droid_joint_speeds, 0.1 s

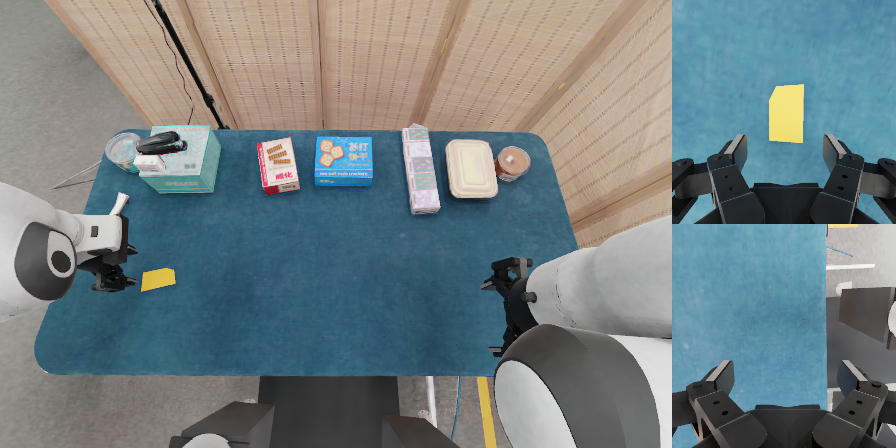R joints 1 -40 0 -153 0 112 45, 331 -245 303, -2 0 -100, -100 -1 2, 85. L joints 26 2 3 -145 0 147 56, 401 474 121, 0 0 -100, -95 -30 0, 63. Camera 276 -4 770, 38 2 -92, 8 -100 1

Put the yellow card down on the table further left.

[0.00, 0.00, 0.00, 0.00, 0.00, 0.00, 0.00, 0.00, 0.00, 0.01, 0.01, 0.01, 0.00, 0.00, 0.01, 0.26]
